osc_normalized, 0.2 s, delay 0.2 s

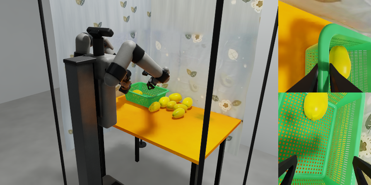R 582 81 155, 30 58 -76, 89 12 45, 84. L 460 250 104, 63 48 -62, 71 -3 70, 16. Camera -812 -937 720, 72 60 -34, 64 -77 0

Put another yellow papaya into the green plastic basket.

[-0.029, -0.155, 0.026, -0.084, -0.011, 0.103, -0.90, 0.000, 0.000, 0.000, 0.000, 0.000, 0.000, 0.80]
